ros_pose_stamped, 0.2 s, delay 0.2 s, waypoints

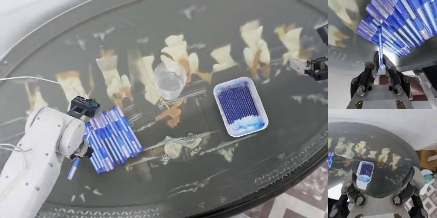R 458 -343 273, 79 22 -57, 28 -96 2, 126. L 392 233 38, 0 -1 -100, -55 -83 1, 8. Camera 171 56 1029, 28 -6 -96, -22 -98 0
right_pose: {position: {x: 0.4581, y: -0.3425, z: 0.2727}, orientation: {x: -0.875, y: -0.131, z: -0.462, w: 0.057}}
right_gripper: {position: 0.1262}
left_pose: {position: {x: 0.3921, y: 0.2333, z: 0.0376}, orientation: {x: 0.957, y: -0.290, z: 0.003, w: 0.004}}
left_gripper: {position: 0.0078}

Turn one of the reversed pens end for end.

left_pose: {position: {x: 0.3932, y: 0.2360, z: 0.0384}, orientation: {x: 0.726, y: -0.688, z: 0.002, w: -0.001}}
left_gripper: {position: 0.0000}
